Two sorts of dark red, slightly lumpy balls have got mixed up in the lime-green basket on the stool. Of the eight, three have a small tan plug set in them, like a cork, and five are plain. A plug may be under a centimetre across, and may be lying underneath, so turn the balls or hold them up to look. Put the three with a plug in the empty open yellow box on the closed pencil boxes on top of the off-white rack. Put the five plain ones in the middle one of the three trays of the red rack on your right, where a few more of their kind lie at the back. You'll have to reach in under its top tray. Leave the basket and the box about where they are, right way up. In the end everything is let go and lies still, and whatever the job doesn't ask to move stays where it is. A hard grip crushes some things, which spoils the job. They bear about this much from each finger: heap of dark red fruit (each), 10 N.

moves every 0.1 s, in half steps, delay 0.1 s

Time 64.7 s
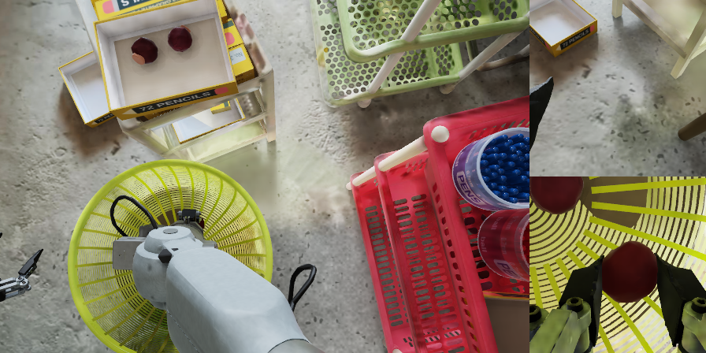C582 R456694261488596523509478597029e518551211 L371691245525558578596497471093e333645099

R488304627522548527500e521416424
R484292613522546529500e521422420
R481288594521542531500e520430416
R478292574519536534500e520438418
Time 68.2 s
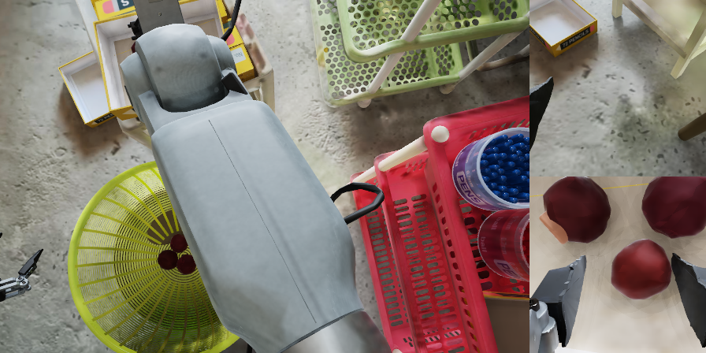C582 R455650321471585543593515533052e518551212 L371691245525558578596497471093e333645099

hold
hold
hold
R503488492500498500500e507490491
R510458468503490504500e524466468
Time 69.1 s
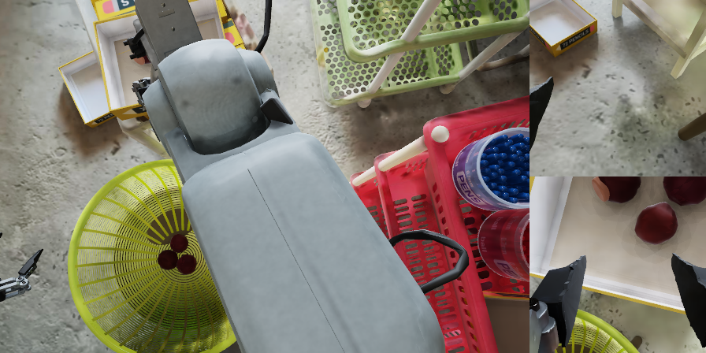C582 R458631302458582539584519551052e529538195 L371691245525558578596497471093e333645099

R506432329498468512500e563446376
R498452349496472511500e551466395
R497474399497482507500e531482433
R502492455499494504500e512494472
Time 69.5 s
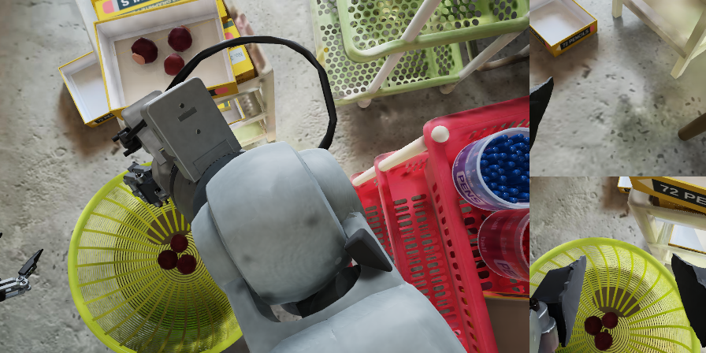C582 R458620273446579528571526565052e539530176 L371691245525558578596497471093e333645099

R500500488
hold
hold
hold
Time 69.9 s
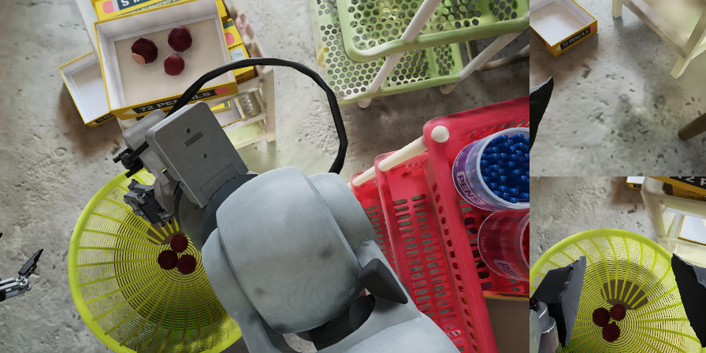C582 R458620272445579528571526566052e539530175 L371691245525558578596497471093e333645099

R498520498497498496500e494502511
R493580491492498485500e478508542
R484658476484496472500e459522581
R476720445475492465500e443540611
R473750411472488462500e434562629
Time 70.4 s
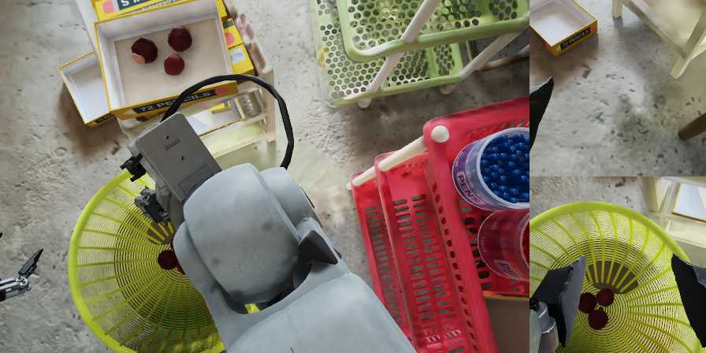C582 R457648268459589520574520565052e533534187 L371691245525558578596497471093e333645099

R473752381472482460500e428582630
R471730357472478464500e428594620
R475690354476478471500e436596600
R480640374481482479500e448584574
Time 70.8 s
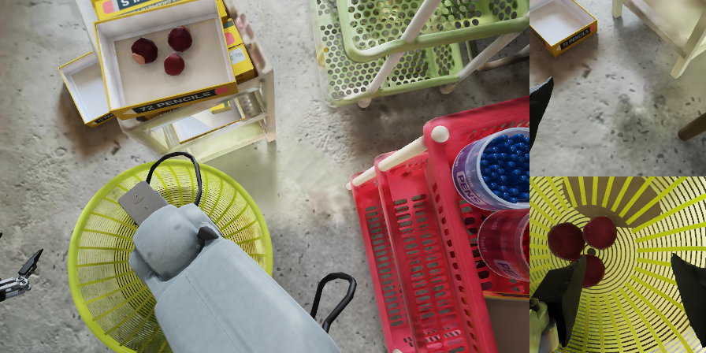C582 R453694243483599500569512571052e521548208 L371691245525558578596497471093e333645099

R484582415488488488500e466556543
R489532463495494497500e486524518
R495506493
hold
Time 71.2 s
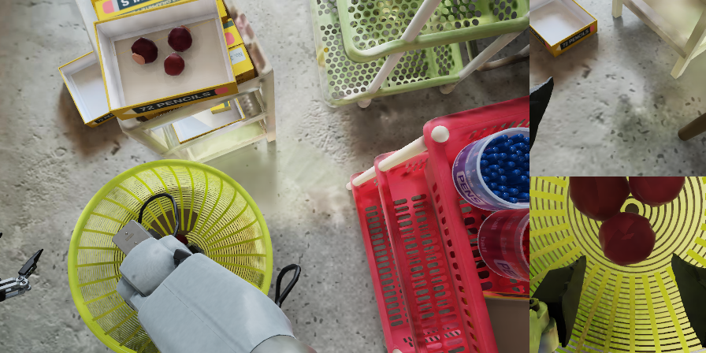C582 R452704233488599494566512574052e515558217 L371691245525558578596497471093e333645099

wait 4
R498528498e490520514
R493580497e475558534
R497596490e469568539
R501556492e483540521
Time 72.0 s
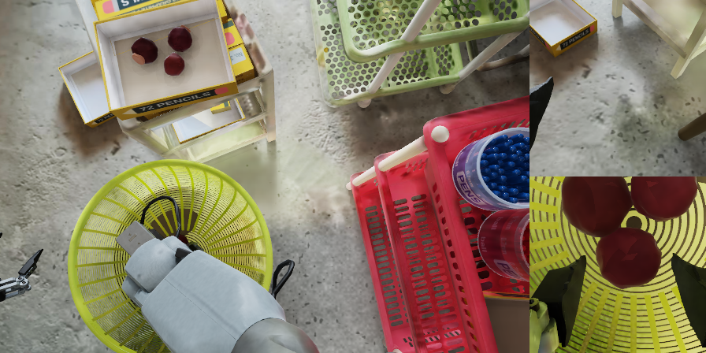C582 R450716232488599494566513574052e513564220 L371691245525558578596497471093e333645099

R502514500
R501500506
hold
hold
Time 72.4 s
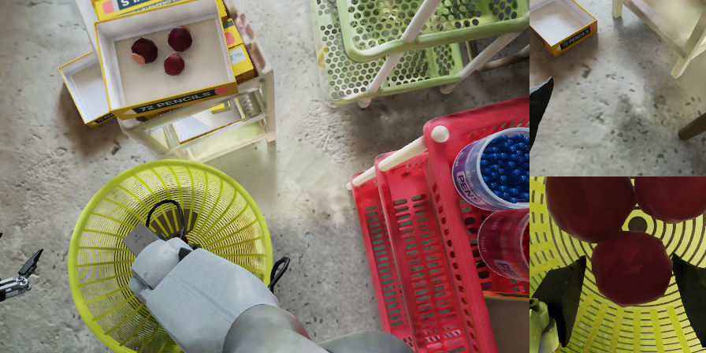C582 R450717232488599494566512574052e511567221 L371691245525558578596497471093e333645099

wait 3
R502500500500500500495
R502500500500500500495
R502500500500500500492
R502500498500500500492e514510502
R500500498500500500492e514510502
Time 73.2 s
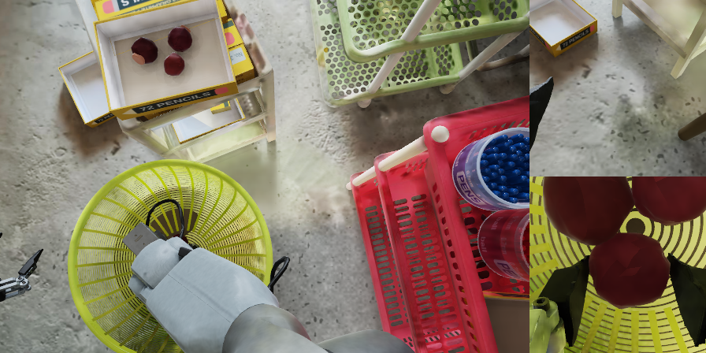C582 R450717232488599495566512574044e512567221 L371691245525558578596497471093e333645099

R498500498500500500492
R500498500500500500493
R500498500500500500495
hold
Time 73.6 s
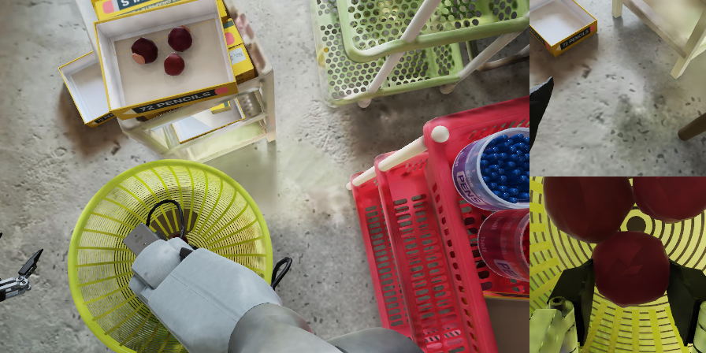C582 R450717232488599494566512574038e513568222 L371691245525558578596497471093e333645099

hold
hold
R500500500500500500506
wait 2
R509490505503500495500e499488496
R535460519514500488500e499454480
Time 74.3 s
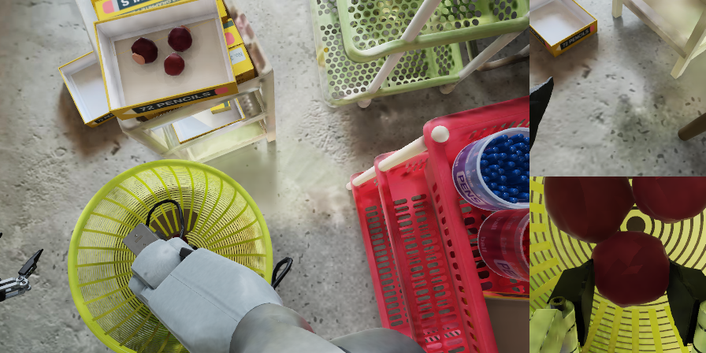C582 R451717232490599495566511574038e513564220 L371691245525558578596497471093e333645099

R565418533527498478500e500410456
R599384538536498469500e498380432
R622364533541500462500e499370409
R634354521543502459500e499374397
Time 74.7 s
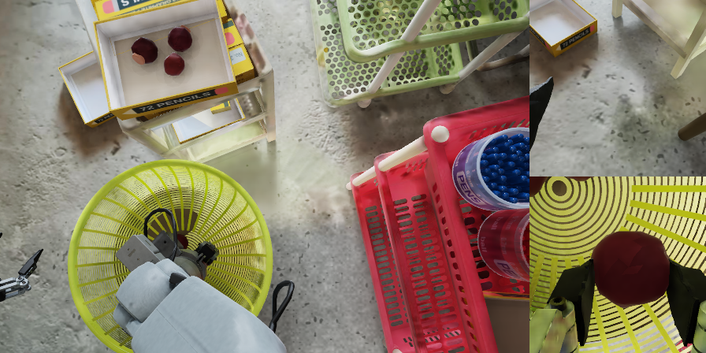C582 R470695241511598519565479573038e513548209 L371691245525558578596497471093e333645099

R628360508539502462500e501392393
R607384499532502467500e501418407
R568426494521502479500e499452439
R529470494509500493500e500480472
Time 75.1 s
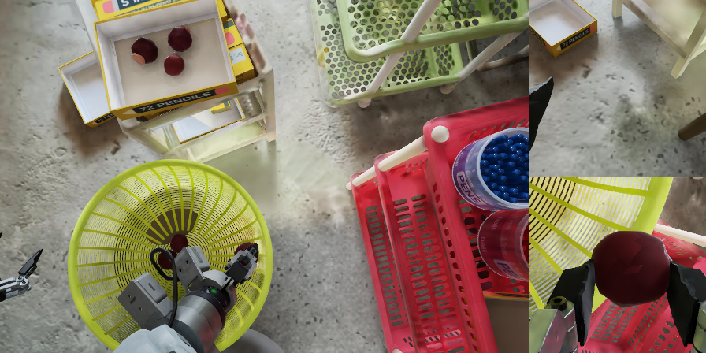C582 R492672242532586540558449564038e513531193 L371691245525558578596497471093e333645099

R508494497
hold
hold
hold
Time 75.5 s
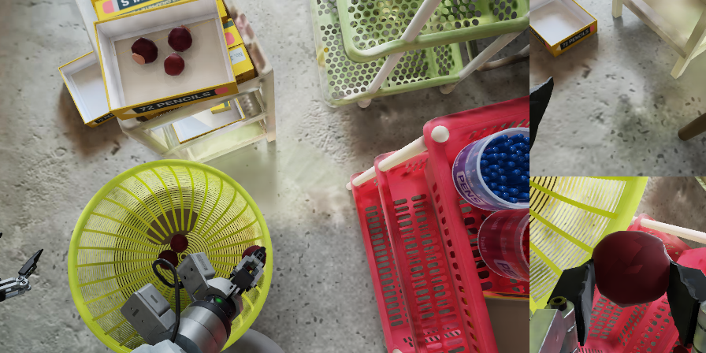C582 R492671242532586541557448563038e515529190 L371691245525558578596497471093e333645099

R519496505502506500500e507498495
R572492510506522499500e532498487
R641488508512544500500e567498474
R696490486516560500500e595502460
R724498445516570498500e610510450
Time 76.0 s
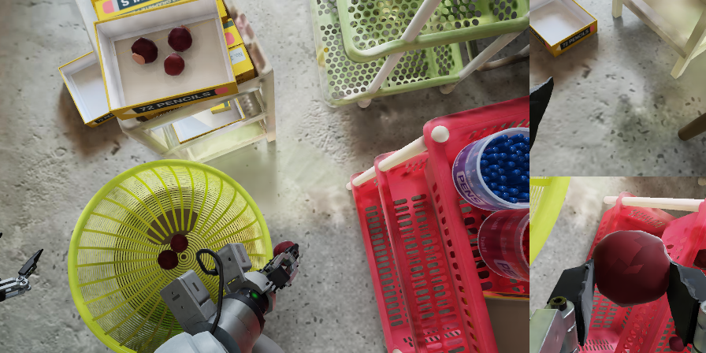C582 R517669243542582538572444541038e525530186 L371691245525558578596497471093e333645099

R722514401510576499500e613518445
R695528369504574497500e607526444
R653536356500564498500e593532448
R604536370496550501500e573528457
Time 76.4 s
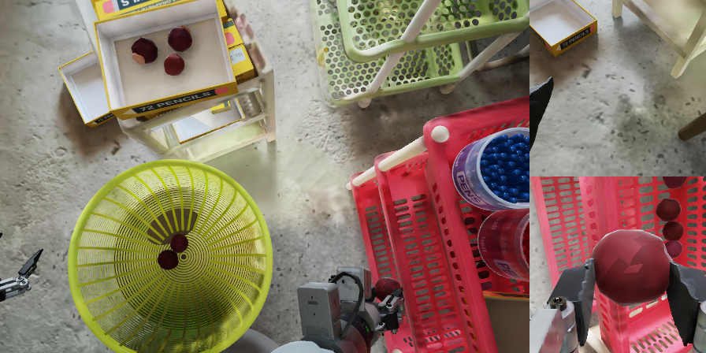C582 R558673220558580516581441499038e545533176 L371691245525558578596497471093e333645099

R558524411496532501500e544518471
R523508462498512500500e517508489
R505502491
hold
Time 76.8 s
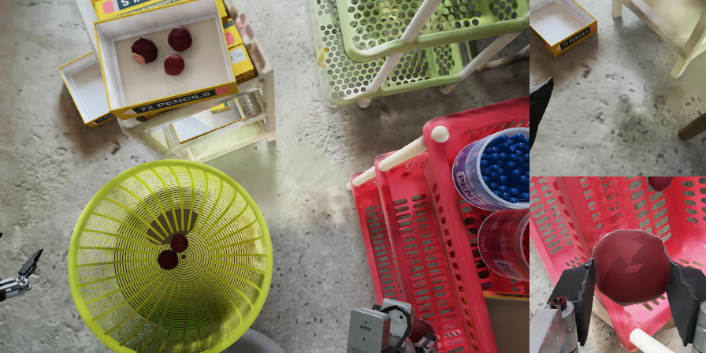C582 R565676209559580507580441489038e552536172 L371691245525558578596497471093e333645099

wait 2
R506504499500500498500e496502511
R522516497495502495500e488506530
R548534495493502491500e478512556
R572548496490500487500e469522577
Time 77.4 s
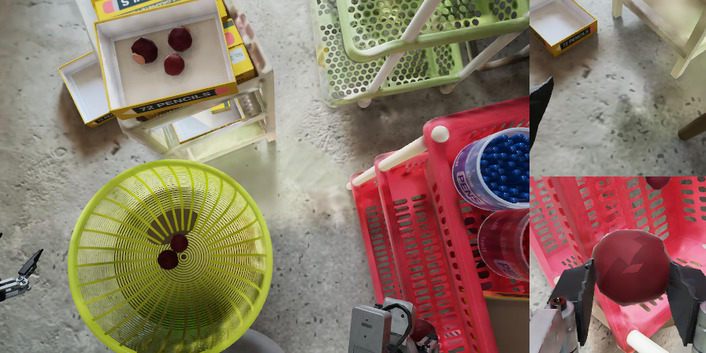C582 R569679209562579505579439490038e549538178 L371691245525558578596497471093e333645099

R595558488486498484500e461536595
R611564488483494480500e453552610
R623564486481488479500e448570617
R628564489479480479500e442588618
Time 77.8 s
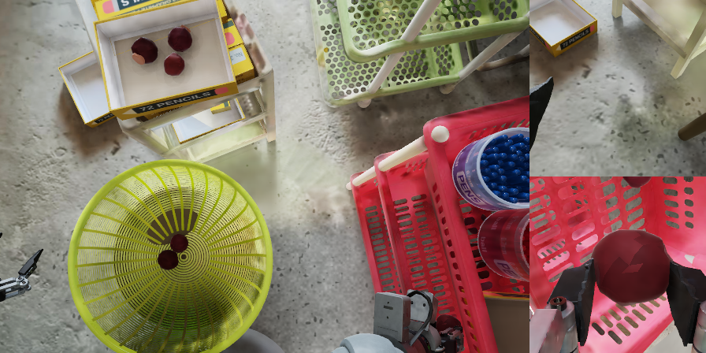C582 R589692207570571501571430501038e541548197 L371691245525558578596497471093e333645099

R626564492475472479500e441606612
R615562497473468484500e440620602
R599562502472466488500e442626585
R582558506470464490500e445626567
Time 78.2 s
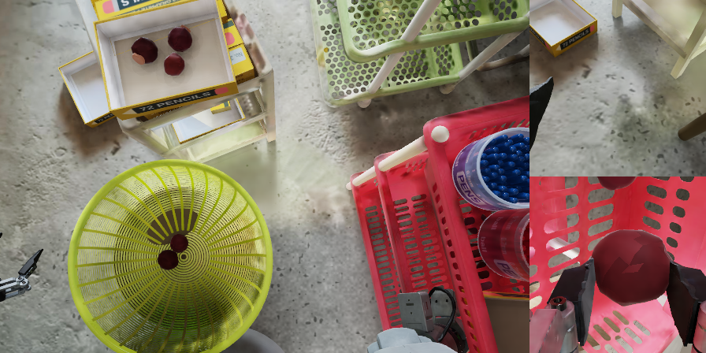C582 R613707207577564506559426533038e528572218 L371691245525558578596497471093e333645099

R562558507471464494500e453618549
R544552508475468498500e460602534
R529542504480478499500e469578521
R516526502488486500500e479548511
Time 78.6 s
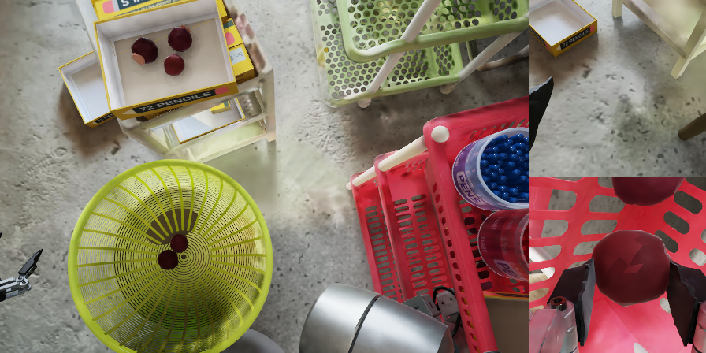C582 R620716208576565510551433554038e522587225 L371691245525558578596497471093e333645099

R507510505496494501500e490520503
hold
hold
hold
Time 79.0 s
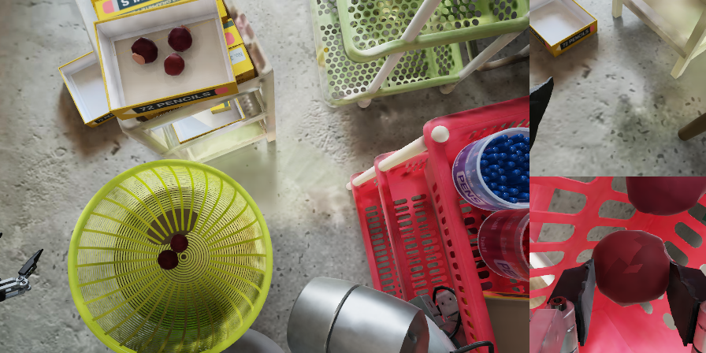C582 R621718208575565511549434556038e520592226 L371691245525558578596497471093e333645099

hold
R500498500500500500516
R500498500500500500516
R500500500500500500512
Re518490495
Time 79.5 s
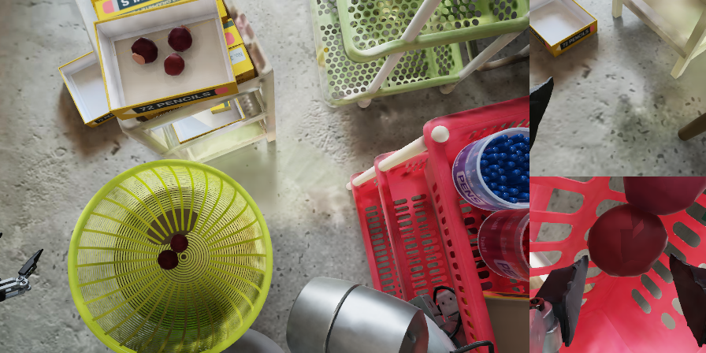C582 R621717208575565511549434556052e520591226 L371691245525558578596497471093e333645099

Re518490495
hold
hold
R498496500502502500500e506492497
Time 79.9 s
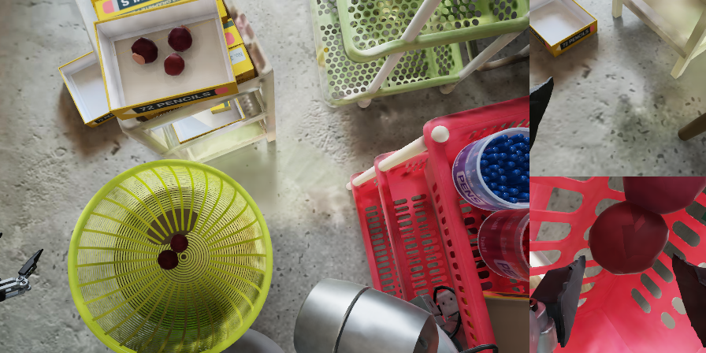C582 R621717208575565511549434556052e522589225 L371691245525558578596497471093e333645099

R492482499508508499500e513470492
R481464497516518498500e526440484
R467452495522526501500e536414472
R449446495527532504500e546394457
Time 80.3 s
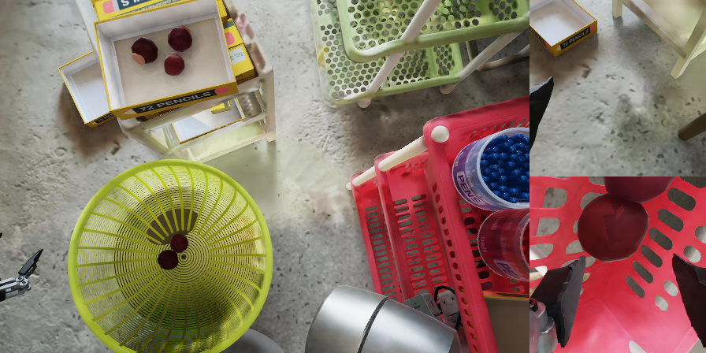C582 R618711208577563509554428543052e526579222 L371691245525558578596497471093e333645099

R430440494529536506500e554382440
R411440497530536510500e558378423
R393440499526534514500e559382407
R379440503525528519500e559390394
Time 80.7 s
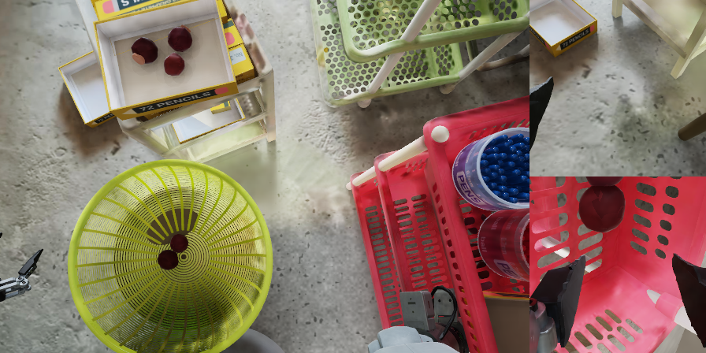C582 R603697206576565501565425513052e536558208 L371691245525558578596497471093e333645099

R370438511523522521500e558404384
R372436511520516523500e555420381
R381436515519508521500e550438384
R395438513517504518500e545456394
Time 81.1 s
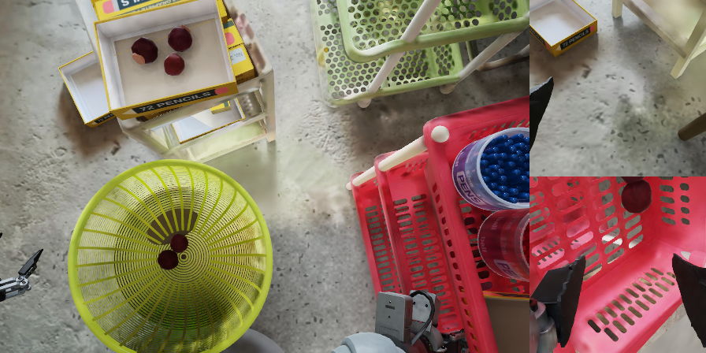C582 R579684207566575502575434493052e546541187 L371691245525558578596497471093e333645099

R412448509512500516500e537472410
R435458509510498513500e528482431
R460474506505498507500e518492457
R482488505e510498482
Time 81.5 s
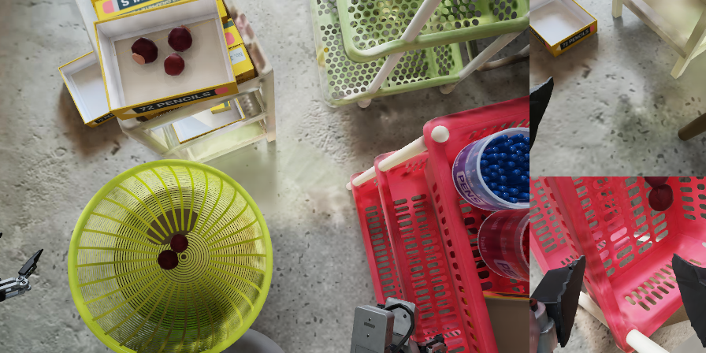C582 R566676208560580506580441488052e551536173 L371691245525558578596497471093e333645099

R496496503
hold
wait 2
R484502512502494502500e503504504
R444508543506486511500e501506510
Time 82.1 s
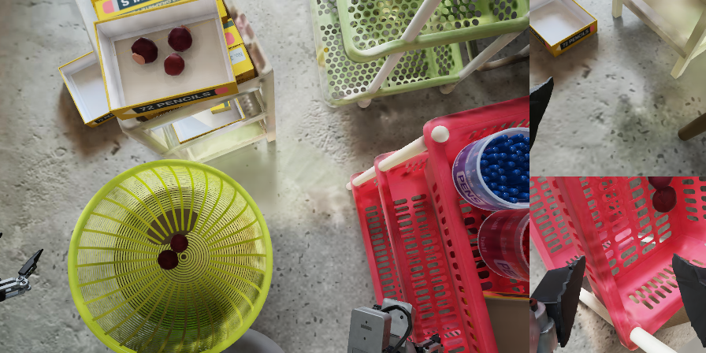C582 R564676209559580507580442489052e552536172 L371691245525558578596497471093e333645099

R384514578510476525500e501510520
R331510603513466534500e500514526
R291500607516460540500e499516533
R269486594517458544500e499518535
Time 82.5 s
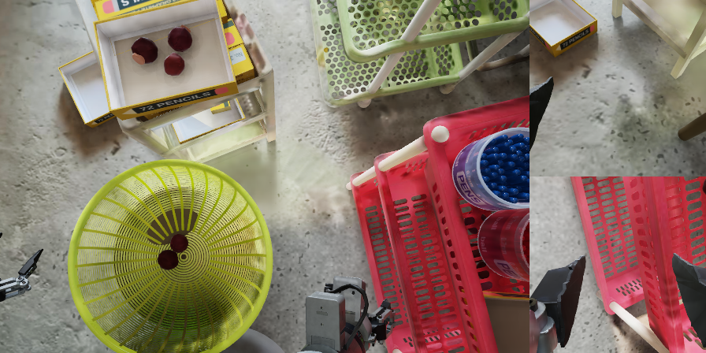C582 R533678227537590525592461504052e552538176 L371691245525558578596497471093e333645099

R266470570515458544500e499518533
R285460547512462539500e500518528
R328460527509470531500e499516524
R393472512505480520500e500510514
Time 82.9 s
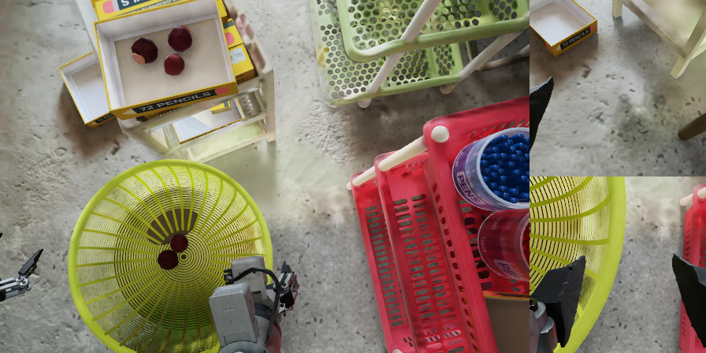C582 R490672238503592538596487526052e552541181 L371691245525558578596497471093e333645099

R456488504501492508500e501504504
R488498502
hold
hold
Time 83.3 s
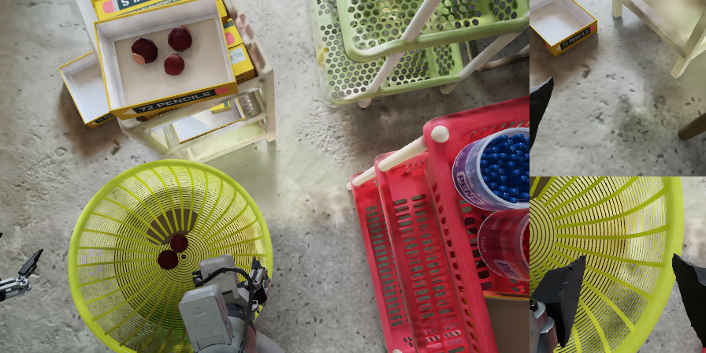C582 R484670239498592538595490529052e551543184 L371691245525558578596497471093e333645099

hold
R494504503e499504506
R481516511502502502500e488512530
R464534519503504504500e472524561
R444554518503504506500e458542587
R425570515503508508500e446562603
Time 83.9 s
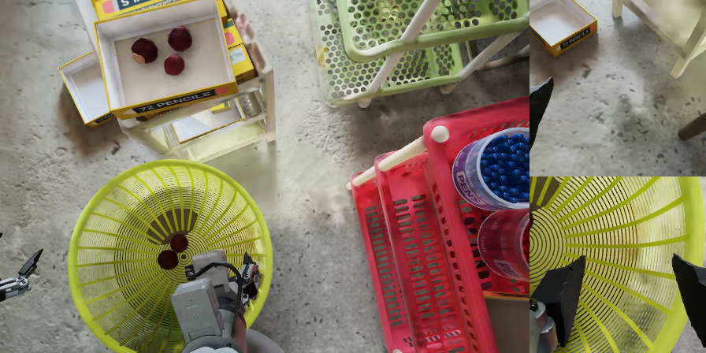C582 R477676242497591540596492526052e546548194 L371691245525558578596497471093e333645099

R409584499499508510500e437584612
R395588485496510515500e435600607
R390588469494512517500e435612594
R393580457492514517500e439614578
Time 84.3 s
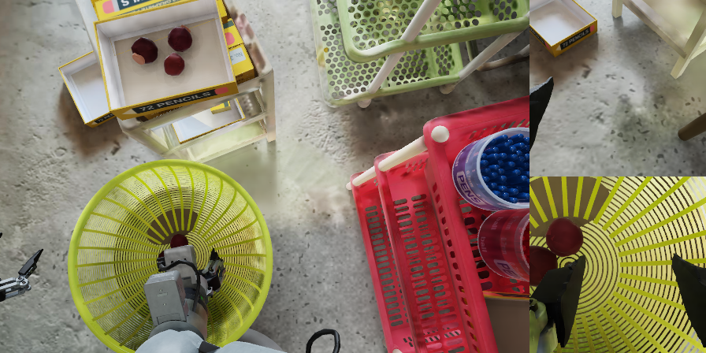C582 R458693240492591540598501518052e534565213 L371691245525558578596497471093e333645099

R404568451492512517500e446606558
R423550459492510513500e459586540
R455532470495508509500e475554522
R480512489499504504500e489524508
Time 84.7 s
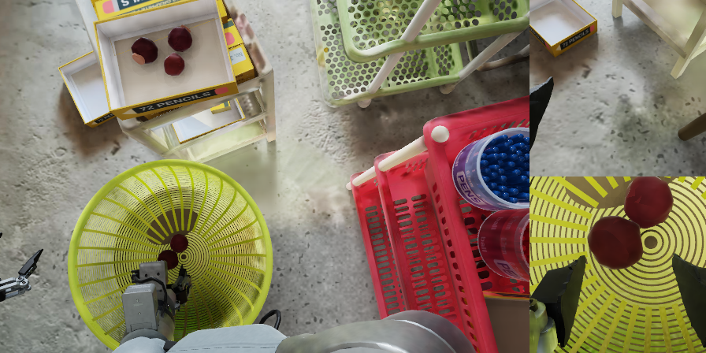C582 R442704232486592537599511510052e526581223 L371691245525558578596497471093e333645099

R496502499
hold
hold
hold
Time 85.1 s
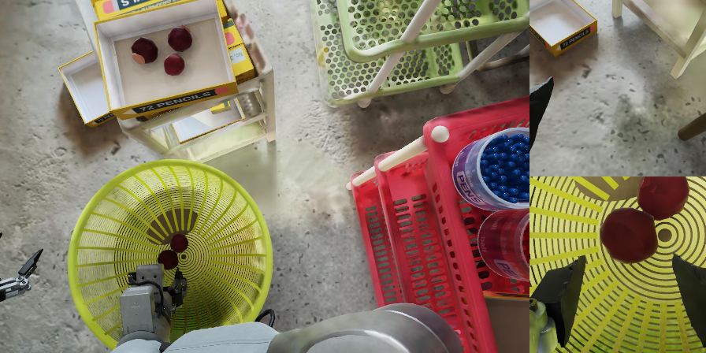C582 R442704231485592536599512510052e524585224 L371691245525558578596497471093e333645099

hold
R496524513e493518505
R490572532e478550513
R493590533e474558516
R503556518e485534508
R503516506
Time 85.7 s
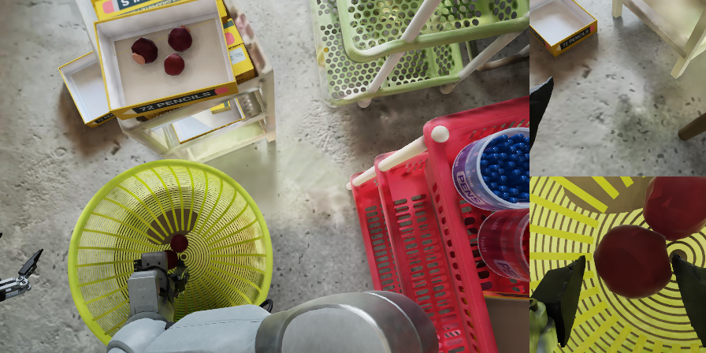C582 R440716237486592536599511510052e522591226 L371691245525558578596497471093e333645099

hold
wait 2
R500500498500500500495
R500500498500500500495
R500500500500500500492e516522498
